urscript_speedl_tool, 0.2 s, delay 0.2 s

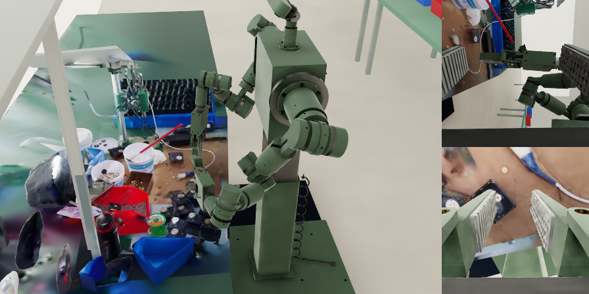R -99 1155 1627, -9 99 -6, 29 8 95, 34. L -97 1012 1348, -28 16 95, 1 -99 17, 83. Base. Head 0 55. Camera 1288, 0 56 83, 100 0 0

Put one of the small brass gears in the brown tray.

speedl(in_tool([-0.016, -0.069, 0.086, -0.05, -0.08, 0.14]), a=5) # right
rq_move(147) # right
speedl(in_tool([0.000, 0.000, 0.000, 0.00, 0.00, 0.00]), a=5) # left
rq_move(0) # left
set_base([0.000, 0.000, 0.00])
set_head([0.00, 0.00])
